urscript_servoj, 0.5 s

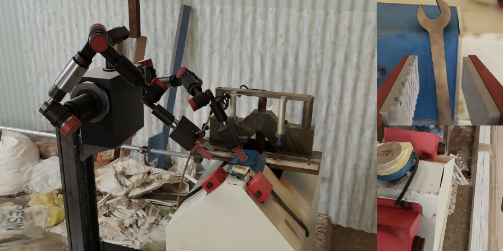R joints 52 100 -56 -102 66 28 121, 508 -192 190, 77 14 -62, 18 -98 0, 70. L joints -18 120 40 -32 -113 67 -65, 592 6 97, 48 5 -87, 10 -99 0, 24. Camera 946 -1614 836, -32 88 -34, 94 34 0
servoj([0.9097, 1.7513, -0.9820, -1.7758, 1.1451, 0.4933, 2.1127]) # right
rq_move(0) # right
servoj([-0.3154, 2.0973, 0.6899, -0.5630, -1.9775, 1.1655, -1.1430]) # left
rq_move(169) # left

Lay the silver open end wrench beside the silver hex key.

servoj([-0.2565, 2.1117, 0.7052, -0.4930, -1.9867, 1.1670, -1.1004]) # left
rq_move(255) # left
